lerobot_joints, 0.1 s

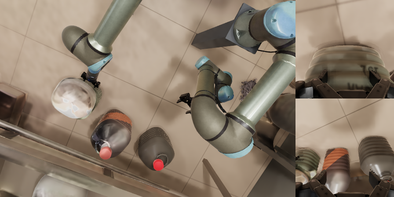R joints 256 -6 127 -255 -99 9, -479 -282 458, -62 30 -72, -43 -90 0, 88. L joints 254 29 56 -211 -87 -4, -662 343 120, -59 11 -80, -18 -98 0, 87. Camera -314 85 1531, -18 -14 -97, 43 -90 5
{"right_j1.pos": 255.7, "right_j2.pos": -6.2, "right_j3.pos": 127.4, "right_j4.pos": -254.7, "right_j5.pos": -98.6, "right_j6.pos": 9.1, "right_grip.pos": 100, "left_j1.pos": 253.6, "left_j2.pos": 28.7, "left_j3.pos": 55.9, "left_j4.pos": -211.4, "left_j5.pos": -87.1, "left_j6.pos": -4.2, "left_grip.pos": 100}

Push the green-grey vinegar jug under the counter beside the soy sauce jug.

{"right_j1.pos": 255.7, "right_j2.pos": -6.2, "right_j3.pos": 127.4, "right_j4.pos": -254.7, "right_j5.pos": -98.6, "right_j6.pos": 9.1, "right_grip.pos": 100, "left_j1.pos": 253.5, "left_j2.pos": 28.0, "left_j3.pos": 56.2, "left_j4.pos": -211.4, "left_j5.pos": -87.0, "left_j6.pos": -4.3, "left_grip.pos": 99}
